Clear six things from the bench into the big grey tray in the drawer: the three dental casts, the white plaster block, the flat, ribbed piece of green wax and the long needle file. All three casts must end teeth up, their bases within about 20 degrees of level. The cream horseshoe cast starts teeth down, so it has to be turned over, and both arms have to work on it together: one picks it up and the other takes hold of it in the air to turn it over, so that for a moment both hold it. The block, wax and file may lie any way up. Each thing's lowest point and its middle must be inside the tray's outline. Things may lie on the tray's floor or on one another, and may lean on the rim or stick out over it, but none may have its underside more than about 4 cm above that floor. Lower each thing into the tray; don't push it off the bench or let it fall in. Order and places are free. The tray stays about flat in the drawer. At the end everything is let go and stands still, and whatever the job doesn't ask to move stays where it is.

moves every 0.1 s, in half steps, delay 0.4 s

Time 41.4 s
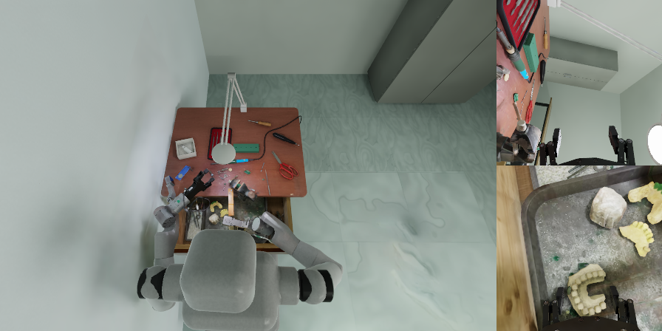C565 R482819306448585508519502598066e580752256 L457744354568496573480403514069e418763230

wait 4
R506486500
R512470501
R534444508500500496500
R553428515498502492500
R573418531500502490500
R584416538501502488500
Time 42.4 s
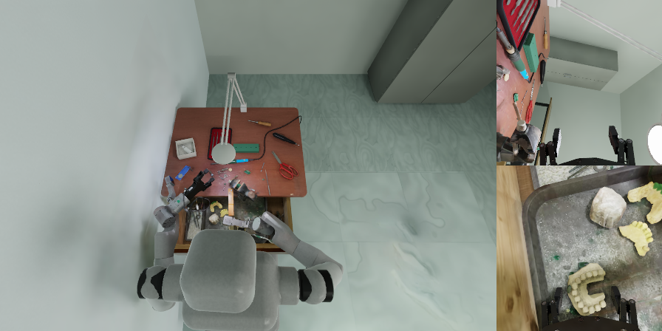C565 R482818305448585508519503598069e581751256 L457744354568496573480403514069e418763230

R590420550501504488500
R589422558501502488500
R585426572503500488500
R580428582505500488500
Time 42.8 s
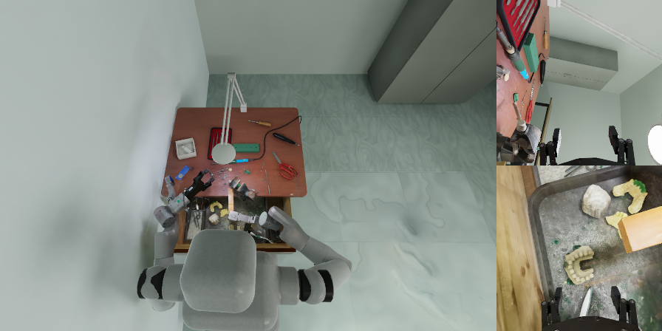C565 R493804308452588506520505598069e589745259 L457744354568496573480403514069e418763230

R568432593504500490500
R557436601504498492500
R541440608506498494500
R529444613506500494500
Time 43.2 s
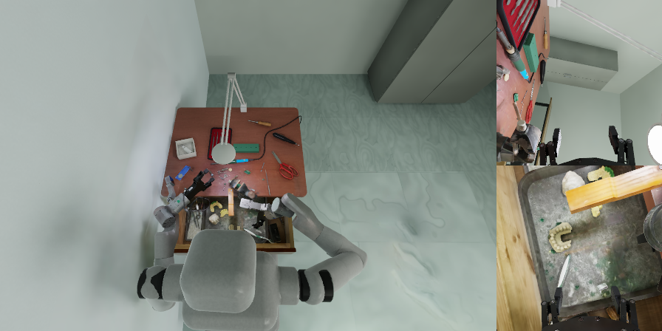C565 R510790318459591504520505598069e598734268 L457744354568496573480403514069e418763230

R504450616504504492500e474444587
R486454617504506492500e457440594
R464460618505512488500
R447468610501516488500
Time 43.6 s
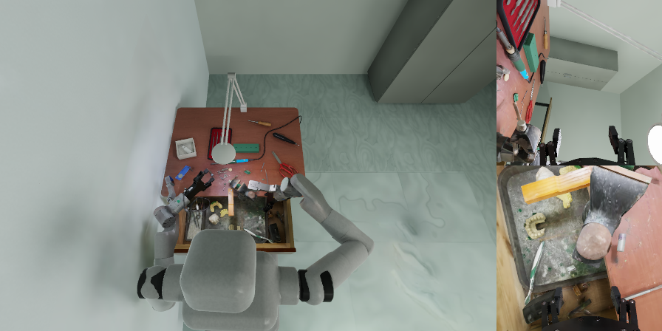C565 R520779336463593504519503598069e600724279 L457744354568496573480403514069e418763230

R426480593499518488500
R420488584499520488500
R425498563499516488500e405462562
R438504547498514490500e420464546
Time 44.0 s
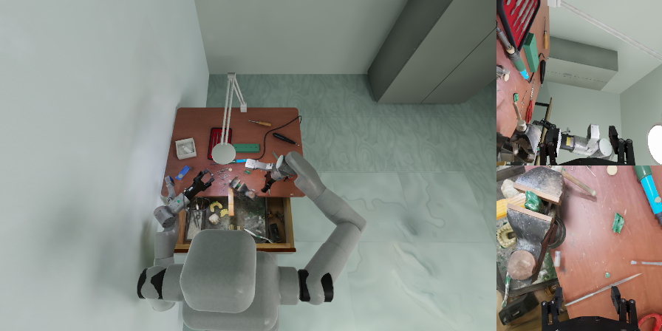C565 R517772358470595507526501596069e590715296 L457744354568496573480403514069e418763230

R467504530502508492500
R481506515
R494506504
R498506502
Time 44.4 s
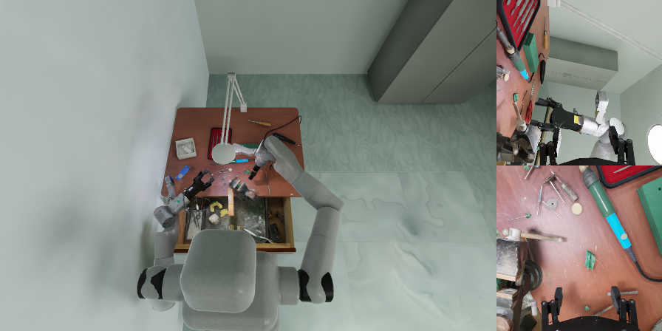C565 R503771372478597508539502592069e572710309 L457744354568496573480403514069e418763230

hold
hold
hold
hold
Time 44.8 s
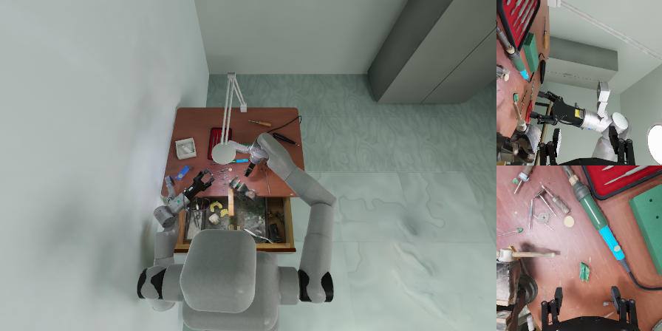C565 R500771375480598509541500591069e566708312 L457744354568496573480403514069e418763230

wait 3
R498508500500502500464
R496516502498502500464
R492532502498500500474
R488544503500500500492
R488546499
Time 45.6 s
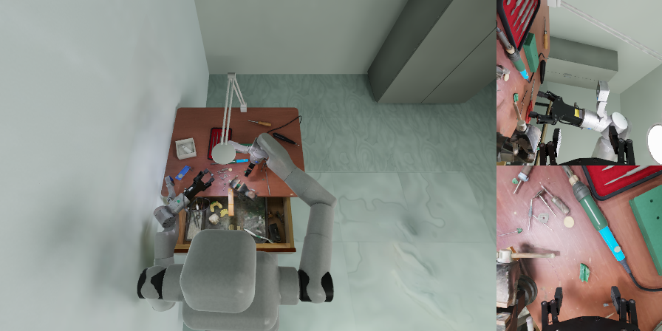C565 R500772375480598509541499591064e566709312 L457744354568496573480403514069e418763230

R490542500e486510499
R494528500e492502502
R500518502
R498506502
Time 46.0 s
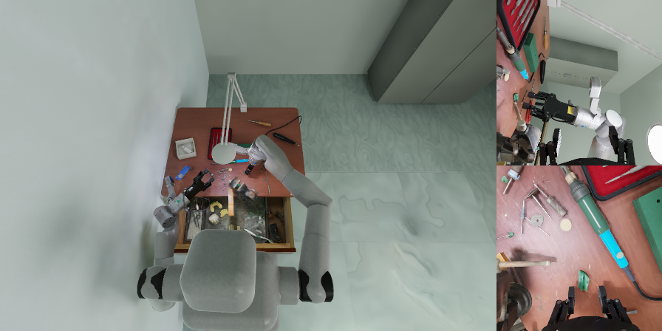C565 R499779376481598510542499591034e563712312 L457744354568496573480403514069e418763230

R498504498
hold
hold
hold
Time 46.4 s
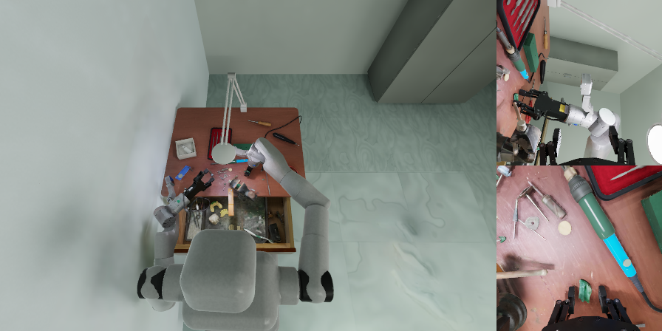C565 R498784376481598509542499591034e562713311 L457744354568496573480403514069e418763230

R498502500500500500494
R498504500500500500494
R498506498500500500489
R500506500500500500489
R500504500498500500489
R500502500498500500489
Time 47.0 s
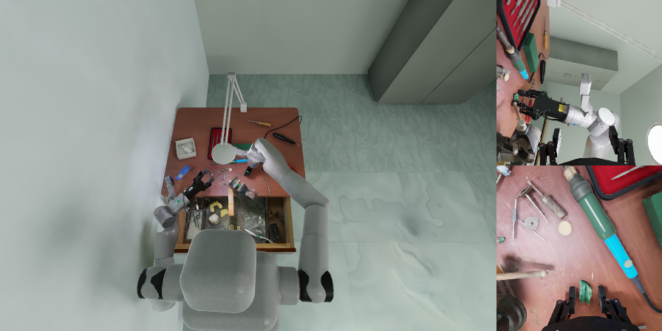C565 R498784376481598509542499591031e562714311 L457744354568496573480403514069e418763230

R504484494500498500490
R509468488500498502491
R531460473500492502494
R552462460500488504494
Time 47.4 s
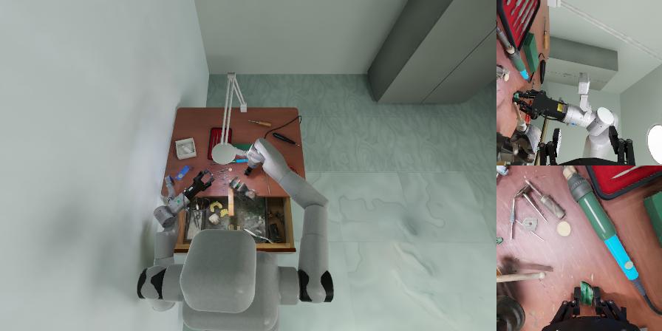C565 R498785377481598509542499591018e562714311 L457744354568496573480403514069e418763230

R562476453502488504504
R558486453502488502500
R542496460500490502500e557482477
R529500471500494502500e539482484
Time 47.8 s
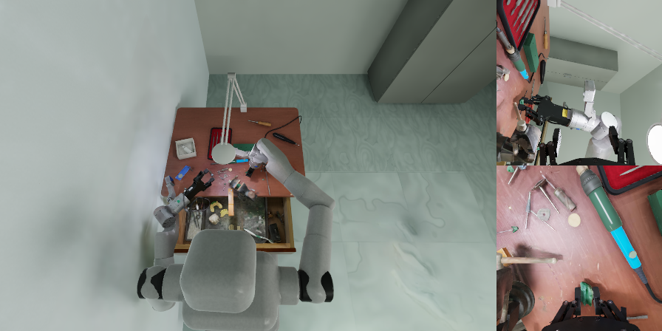C565 R500780372479597508538501593017e568712310 L457744354568496573480403514069e418763230

R520498493
R508496500
R502496502
hold
